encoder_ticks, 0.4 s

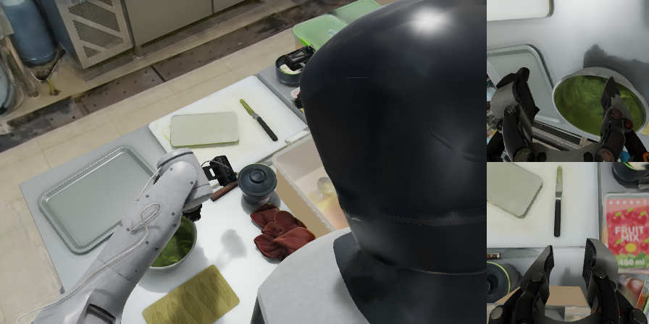R joints 2 -39 1 -95 -3 33 41, 595 -214 197, 69 15 -71, 21 -98 0, 35. L joints 36 -55 -36 -106 51 -30 -87, 458 146 109, 38 -4 -92, -92 -13 -37, 79. Camera -78 218 969, 56 -23 -80, -37 -93 0
2067,1608,2062,962,2008,2424,2517,35,2459,1418,1639,845,2628,1705,1056,79

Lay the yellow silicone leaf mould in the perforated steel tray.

2067,1608,2062,962,2008,2424,2517,36,2305,1639,1844,626,2375,1909,1049,105
